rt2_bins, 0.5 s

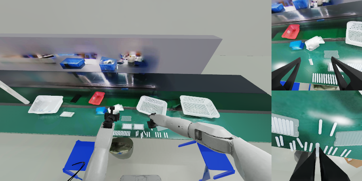R 545 -113 68, -1 0 -100, 18 -98 0, 9. L 604 280 250, 79 7 -61, -1 -99 -12, 90. Base. Camera 157 59 1012, 71 0 -70, 0 -100 0

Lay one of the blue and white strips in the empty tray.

0 140 75 126 128 127 138 237 128 128 128 128 128 128 2 128 128 128
